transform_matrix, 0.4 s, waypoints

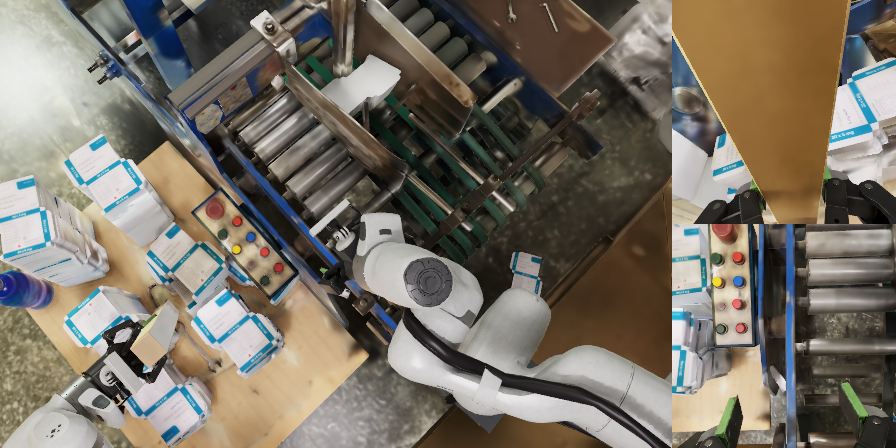R 348 -236 395, 46 0 -89, 0 -100 0, 88. L 541 105 282, 6 -91 -40, -94 8 -33, 47. Camera 202 -57 1468, 17 -20 -97, -75 -66 0
right matrix: 0.888 0.002 0.460 0.348 0.000 -1.000 0.003 -0.236 0.460 -0.002 -0.888 0.395; gripper: 0.088
left matrix: -0.337 -0.940 0.059 0.541 -0.398 0.085 -0.914 0.105 0.853 -0.332 -0.402 0.282; gripper: 0.047

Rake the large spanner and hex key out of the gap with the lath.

left matrix: -0.342 -0.938 0.058 0.541 -0.396 0.088 -0.914 0.104 0.852 -0.336 -0.401 0.274; gripper: 0.007
